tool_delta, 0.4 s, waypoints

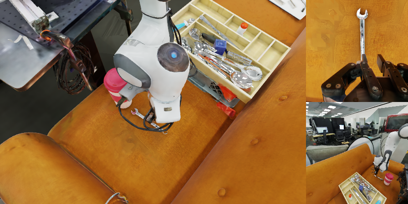R 10 654 282, -8 100 5, 61 1 79, 27. Camera 730, -1 89 46, 100 1 0

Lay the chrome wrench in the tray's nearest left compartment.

R496487538500505496500
